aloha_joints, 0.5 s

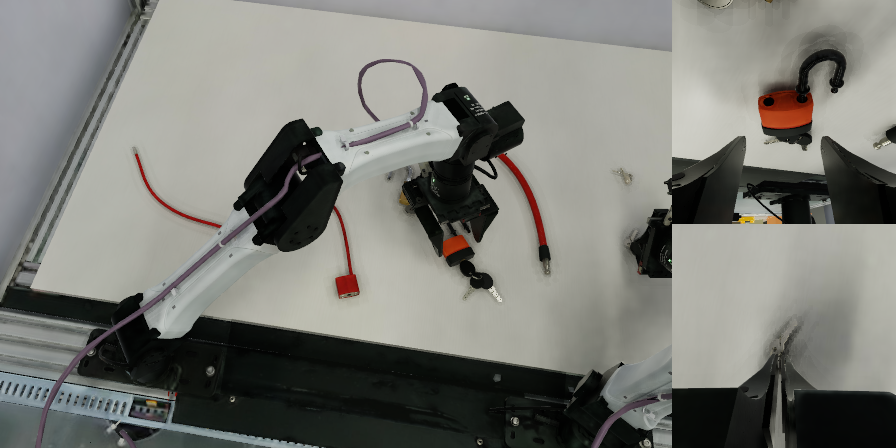R joints -33 89 29 14 -34 -29, 312 -414 26, 78 15 -60, 18 -98 -2, 1. L joints -52 146 133 -75 7 -83, 264 -117 45, -5 -9 -99, 51 -86 6, 61. Camera -197 6 867, 48 7 -87, 16 -99 1
[-0.912, 2.540, 2.319, -1.306, 0.121, -1.446, 0.67, -0.578, 1.558, 0.498, 0.240, -0.590, -0.512, 0.02]

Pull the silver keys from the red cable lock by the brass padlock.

[-0.918, 2.531, 2.202, -1.176, 0.100, -1.497, 0.68, -0.578, 1.558, 0.500, 0.249, -0.594, -0.511, 0.00]
